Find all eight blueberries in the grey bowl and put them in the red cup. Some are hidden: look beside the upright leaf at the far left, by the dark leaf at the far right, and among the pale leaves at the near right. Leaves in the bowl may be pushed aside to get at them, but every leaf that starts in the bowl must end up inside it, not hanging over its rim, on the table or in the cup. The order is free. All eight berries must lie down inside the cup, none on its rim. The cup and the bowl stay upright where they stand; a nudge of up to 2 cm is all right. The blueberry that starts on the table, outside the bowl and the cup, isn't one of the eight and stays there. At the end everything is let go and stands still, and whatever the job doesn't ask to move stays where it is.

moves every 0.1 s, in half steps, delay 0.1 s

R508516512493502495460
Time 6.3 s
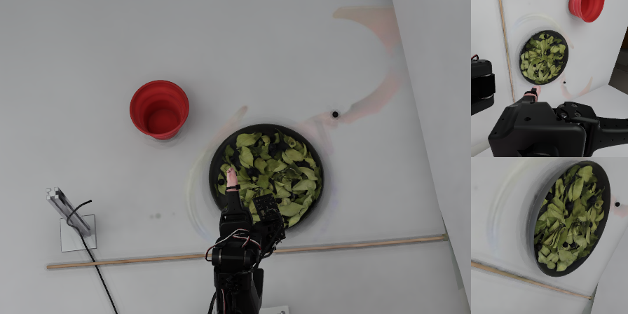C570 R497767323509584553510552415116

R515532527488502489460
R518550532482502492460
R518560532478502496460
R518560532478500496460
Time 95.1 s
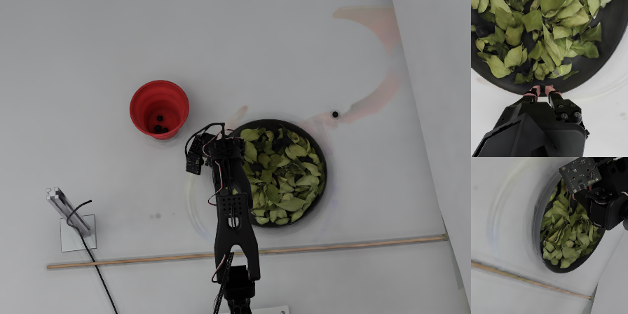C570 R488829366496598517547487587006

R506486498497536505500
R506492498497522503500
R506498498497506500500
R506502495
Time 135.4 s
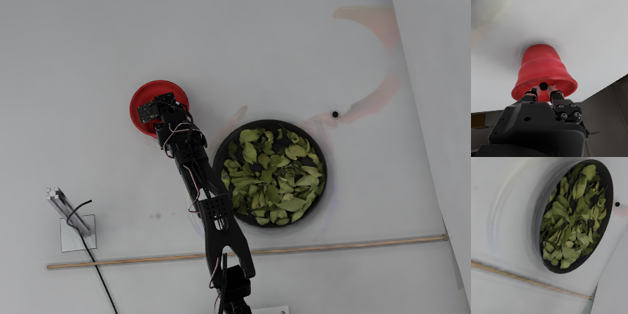C570 R459815383468575558593515532010

hold
hold
hold
hold
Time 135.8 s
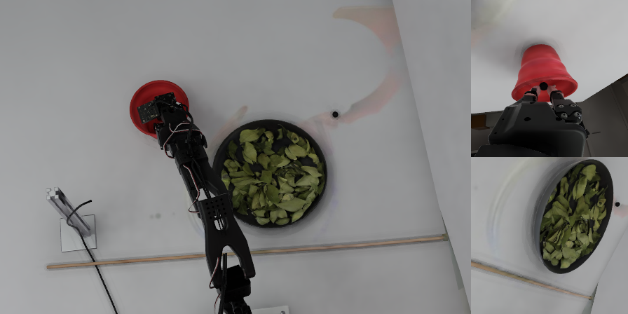C570 R459815383468575558594516531010

R501498502501500502514
R500500500500500500512
R500500500500500500509
hold
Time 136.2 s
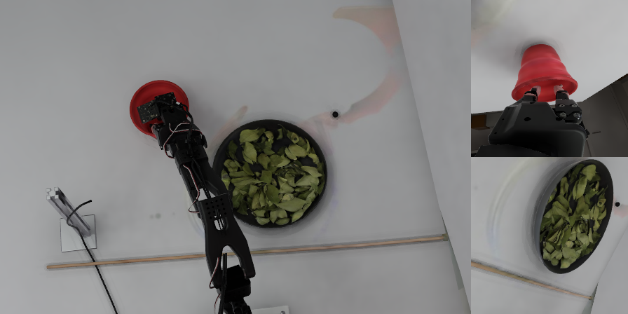C570 R459815383468575558594516531020

hold
hold
hold
R511490482493500498500
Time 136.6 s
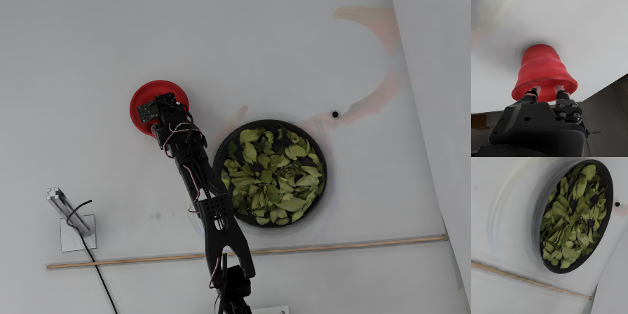C570 R459815383468575558594516531021

R521478469489502496500
R524466455490502498500
R531466447493502498500
R529472442492500497500
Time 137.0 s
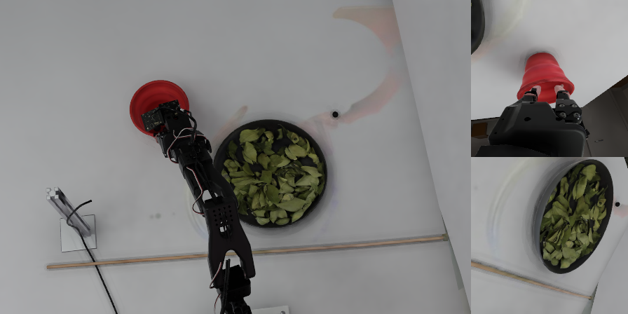C570 R463811375469580552594516530021

R529478445493500495500
R526484448495500497500
R524490455495502497500
R522492465
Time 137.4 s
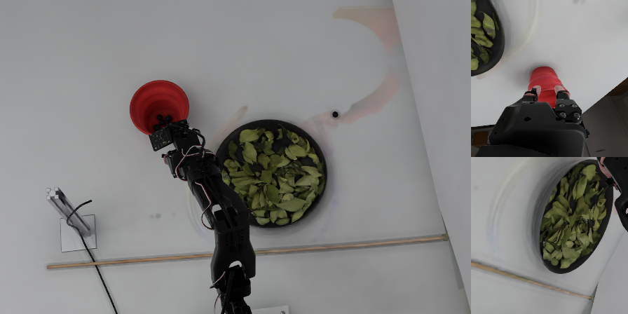C570 R467808363471584546594516530021

R517494480500502497500
R514496483497502497500
R514498483
R514500483497500497500
